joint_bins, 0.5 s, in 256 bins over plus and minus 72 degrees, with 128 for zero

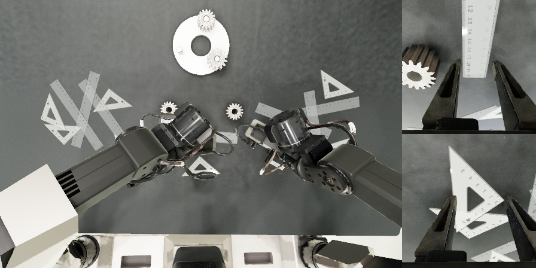R joints 33 94 -62 31 -17 -32, 274 -197 12, 0 1 -100, 88 -48 0, 54. L joints -52 114 -96 52 18 46, 292 73 28, 0 0 -100, -100 5 0, 37. Camera 380 -3 563, -16 1 -99, 1 -100 -1

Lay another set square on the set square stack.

130 125 121 139 127 130 102 141 110 140 129 124 102 172
